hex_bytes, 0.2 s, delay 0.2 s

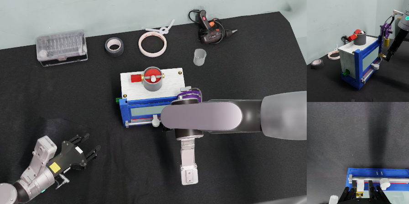R 70 1015 377, -3 96 28, -99 0 -10, 23. L -177 995 332, 66 31 69, 72 1 -70, 36. Camera 1110, 0 91 41, 100 0 0

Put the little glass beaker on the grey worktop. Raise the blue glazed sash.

8CF7FA7987C381485032D8338F191B8657ED7E57B0
